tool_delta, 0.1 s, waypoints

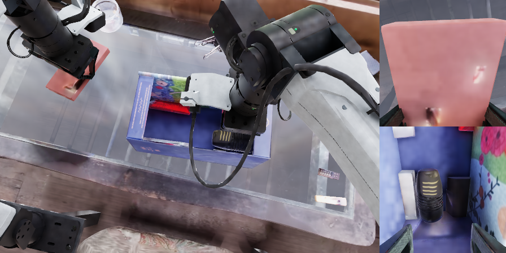R 99 465 158, -3 100 5, 14 -4 99, 52. L -216 486 266, 1 100 3, 88 0 -48, 62. Camera 625, 3 96 28, 100 -3 0

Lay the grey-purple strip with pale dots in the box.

R437479477504496506497 L499558450499502540495
